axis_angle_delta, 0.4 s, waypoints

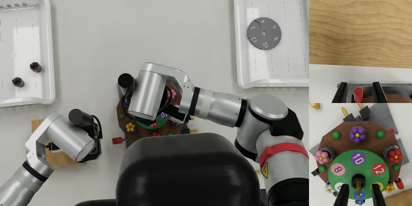R 315 11 137, -1 -1 -100, -91 42 1, 35. L 234 185 88, 1 -10 -99, 100 9 0, 37. Camera 134 10 1181, 18 -1 -98, -7 -100 0

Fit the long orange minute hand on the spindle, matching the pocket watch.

right position: -1.6 -3.3 3.4; rotation: 0.02 0.00 1.00 20.4; gripper: 3.5
left position: 0.0 0.0 0.0; gripper: 3.8
